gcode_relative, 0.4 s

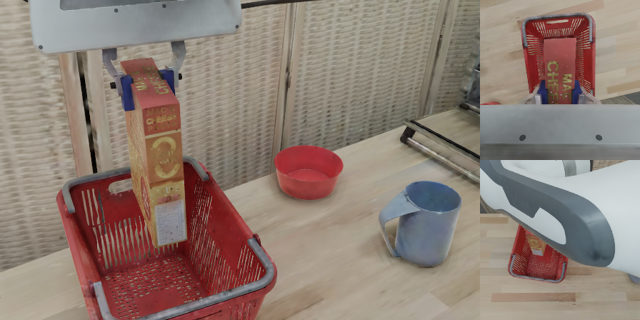R 418 303 312, -19 5 -98, 23 97 0, 28. Camera -75 512 558, 72 -47 -52, -54 -84 1

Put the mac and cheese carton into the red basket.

G91 G1 X-0.1 Y-0.5 Z-28.8 A0.0 B0.1 C-0.1 S24.0
